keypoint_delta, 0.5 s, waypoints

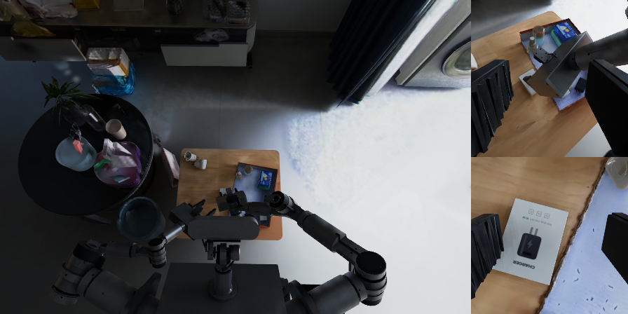R -16 1463 343, -13 85 52, 96 -1 26, 72. L -104 1218 222, 54 64 55, 77 -11 -63, 53. Camera 1529, 1 94 35, 100 -1 0

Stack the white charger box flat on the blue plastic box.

R492504491500501499500501498 L497497499497500501504500495
